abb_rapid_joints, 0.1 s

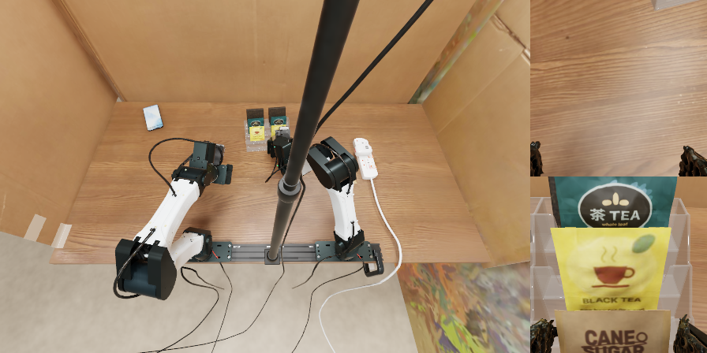R joints 32 125 55 45 28 10, 479 -36 60, 93 4 -36, 5 -100 2, 64. L joints -11 57 40 -37 -1 -1, 266 203 152, 57 -10 -82, -18 -98 0, 76. Camera -170 41 899, 48 -1 -88, -1 -100 1
T_ROB_R: MoveAbsJ [32.3,124.8,55.4,45.2,27.6,10.4], vmax, fine, tool0;
T_ROB_R: g_MoveTo 63.9;
T_ROB_L: MoveAbsJ [-10.9,57.3,39.6,-37.0,-1.1,-0.6], vmax, fine, tool0;
T_ROB_L: g_MoveTo 76.0;

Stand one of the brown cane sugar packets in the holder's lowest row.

T_ROB_R: MoveAbsJ [32.5,127.8,54.9,49.0,27.6,10.8], vmax, fine, tool0;
T_ROB_R: g_MoveTo 60.6;
T_ROB_L: g_MoveTo 76.2;
